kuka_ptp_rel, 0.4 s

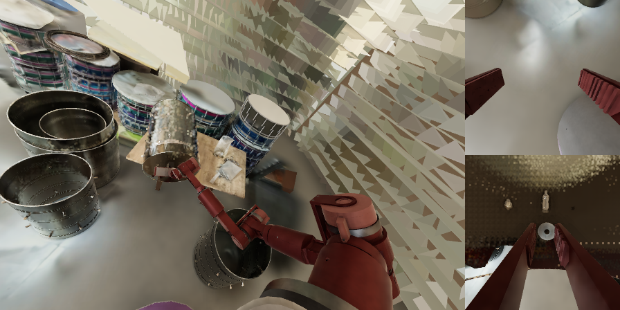R joints 154 -77 -102 -64 -5 60 39, 739 -416 42, 54 -28 -79, -48 -88 -1, 22. L joints 74 91 -77 -83 9 46 -16, 375 380 -107, 35 -3 -94, -1 -100 3, 92. Base. Head -48 55. Camera 280 -36 854, 32 -70 -63, -61 -67 43

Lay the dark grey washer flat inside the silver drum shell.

R: PTP_REL {A1 -0.16, A2 -1.64, A3 2.89, A4 1.02, A5 -1.92, A6 -1.79, A7 -1.78}
R: GRIP(19.7)
